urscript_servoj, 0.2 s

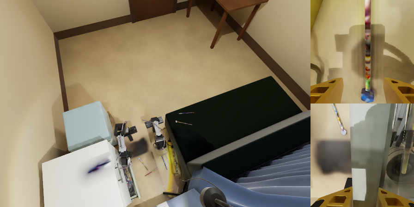R joints -18 100 51 -41 -1 -18, 257 -237 183, -1 3 -100, 1 -100 -3, 20. L joints -8 161 39 32 -10 -28, 198 164 -80, 4 17 -99, 35 -93 -15, 43. Camera 609 -64 1914, -43 17 -89, 36 93 0
servoj([-0.3101, 1.7513, 0.8862, -0.7239, -0.0120, -0.3099]) # right
rq_move(202) # right
servoj([-0.1397, 2.8053, 0.6838, 0.5580, -0.1662, -0.4903]) # left
rq_move(139) # left

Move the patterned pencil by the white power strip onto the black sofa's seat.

servoj([-0.3390, 1.7652, 0.9037, -0.7243, 0.0115, -0.3383]) # right
rq_move(255) # right
servoj([-0.1460, 2.8331, 0.6970, 0.5700, -0.1657, -0.4960]) # left
rq_move(142) # left
